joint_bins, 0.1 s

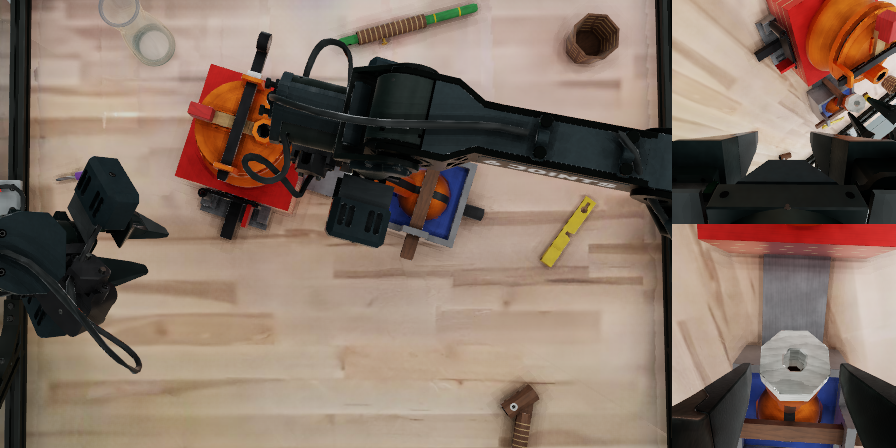R joints -12 126 117 -77 -3 2, 91 -26 141, -3 10 -99, 96 -27 -5, 48. L joints 1 56 52 -50 -1 45, -3 204 205, 1 -63 -77, 71 -54 45, 49. Camera -4 4 865, 4 1 -100, -1 -100 -1

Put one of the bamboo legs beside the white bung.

128 129 135 121 128 128 152 128 128 128 128 128 128 161
